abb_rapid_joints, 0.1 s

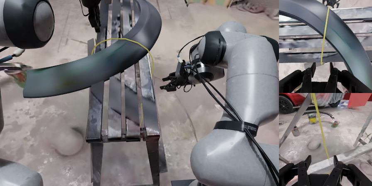R joints -12 66 0 -87 79 124 -147, 660 -238 700, 27 78 -57, 94 -35 -2, 66. L joints -17 31 5 -81 -8 113 82, 695 101 1069, 1 -10 -99, -100 4 -2, 44. Camera -128 -18 1605, 62 -7 -78, -7 -100 3
T_ROB_R: MoveAbsJ [-11.9,66.4,0.2,-87.4,78.9,124.2,-147.0], vmax, fine, tool0;
T_ROB_R: g_MoveTo 66.0;
T_ROB_L: MoveAbsJ [-16.5,30.8,5.1,-80.8,-8.4,113.1,82.4], vmax, fine, tool0;
T_ROB_L: g_MoveTo 43.6;

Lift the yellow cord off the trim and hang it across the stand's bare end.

T_ROB_R: MoveAbsJ [-13.2,68.9,1.2,-84.2,79.5,122.3,-148.4], vmax, fine, tool0;
T_ROB_R: g_MoveTo 66.5;
T_ROB_L: MoveAbsJ [-16.2,33.0,4.8,-76.8,-7.9,110.2,84.0], vmax, fine, tool0;
T_ROB_L: g_MoveTo 44.3;
